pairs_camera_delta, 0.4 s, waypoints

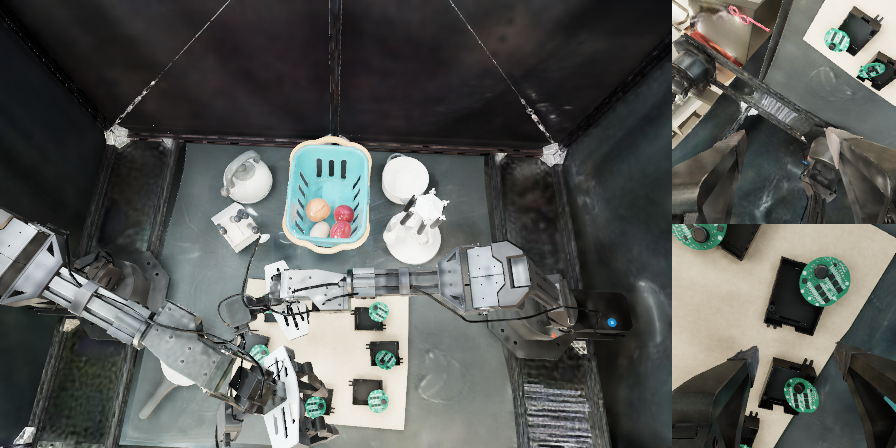R -104 176 864, -16 35 92, -35 -89 28, 55. L -13 293 629, 60 53 60, -23 -60 76, 57. Camera 959, 1 -34 -94

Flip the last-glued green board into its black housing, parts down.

R: position x=-27 y=-10 z=+1 rotation rx=-0.4 ry=+2.4 rz=-0.2 grip=-1 | L: position x=+6 y=-1 z=-11 rotation rx=-2.2 ry=+1.1 rz=-1.7 grip=+1
